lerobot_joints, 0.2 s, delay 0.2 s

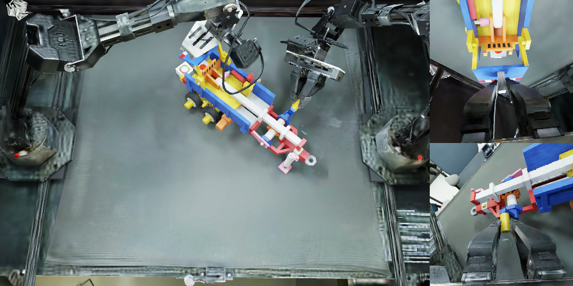R joints -54 11 36 53 86 -113, 82 -195 110, -80 39 -46, 59 68 -44, 12. L joints 16 30 -39 12 106 58, 179 40 203, 15 22 -96, -77 64 2, 11. Camera -362 5 993, 35 0 -93, 1 -100 0
{"right_j1.pos": -53.7, "right_j2.pos": 11.0, "right_j3.pos": 36.1, "right_j4.pos": 52.5, "right_j5.pos": 86.3, "right_j6.pos": -113.0, "right_grip.pos": 20, "left_j1.pos": 16.4, "left_j2.pos": 30.1, "left_j3.pos": -38.6, "left_j4.pos": 12.1, "left_j5.pos": 106.2, "left_j6.pos": 58.0, "left_grip.pos": 18}

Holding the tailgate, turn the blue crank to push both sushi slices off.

{"right_j1.pos": -53.2, "right_j2.pos": 12.7, "right_j3.pos": 32.9, "right_j4.pos": 52.5, "right_j5.pos": 86.5, "right_j6.pos": -112.0, "right_grip.pos": 9, "left_j1.pos": 16.3, "left_j2.pos": 29.8, "left_j3.pos": -38.5, "left_j4.pos": 12.0, "left_j5.pos": 106.2, "left_j6.pos": 58.1, "left_grip.pos": 8}
